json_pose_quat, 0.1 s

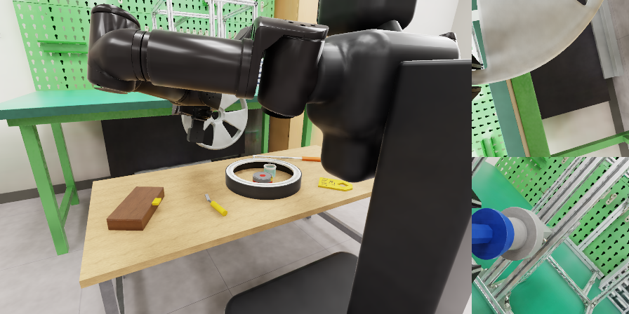R 672 10 171, 97 18 -19, 0 -71 -70, 52. L 586 249 -15, 97 7 -25, 0 97 26, 14. Camera -348 493 120, 85 -42 -33, -44 -90 0
{"right": {"position": [0.672, 0.010, 0.171], "rotation": [0.300, -0.735, 0.231, -0.563], "gripper": 0.052}, "left": {"position": [0.586, 0.249, -0.015], "rotation": [0.603, 0.081, 0.787, 0.104], "gripper": 0.014}}

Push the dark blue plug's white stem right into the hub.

{"right": {"position": [0.681, 0.009, 0.174], "rotation": [0.296, -0.736, 0.230, -0.564], "gripper": 0.011}, "left": {"rotation": [0.603, 0.080, 0.787, 0.104], "gripper": 0.000}}
